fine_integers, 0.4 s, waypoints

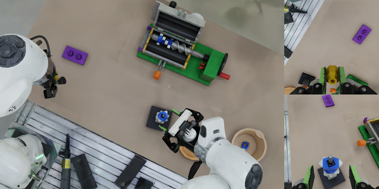R 350 -44 244, 17 70 -69, 98 -22 2, 58. L 305 316 337, 0 0 -100, 80 60 0, 23. Camera 275 16 1325, 10 5 -99, 44 -90 0
35036,-4383,24432,-19650,-15806,-8502,5819,30547,31570,33720,-13970,-28107,2,2260

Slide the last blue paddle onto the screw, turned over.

35679,-6528,34526,-16214,-15869,-8759,4634,32559,18586,32133,-19434,-24715,24,0
